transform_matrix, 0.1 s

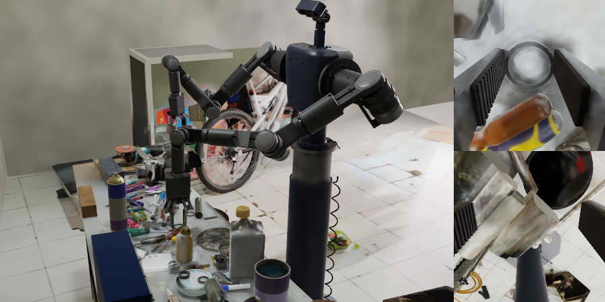R 447 -429 188, -7 1 -100, -72 -70 5, 75. L 601 89 22, 3 2 -100, -100 1 -3, 40. Camera 994 1675 901, -32 -88 -34, -94 35 0
right matrix: 0.695 -0.715 -0.069 0.447 -0.717 -0.697 0.006 -0.429 -0.052 0.046 -0.998 0.188; gripper: 0.075
left matrix: -0.007 -1.000 0.029 0.601 -1.000 0.007 0.018 0.089 -0.018 -0.029 -0.999 0.022; gripper: 0.040

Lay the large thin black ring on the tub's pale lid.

right matrix: 0.695 -0.716 -0.069 0.447 -0.717 -0.697 0.005 -0.429 -0.052 0.046 -0.998 0.188
left matrix: -0.007 -1.000 0.031 0.602 -1.000 0.007 0.013 0.088 -0.013 -0.031 -0.999 0.068; gripper: 0.034
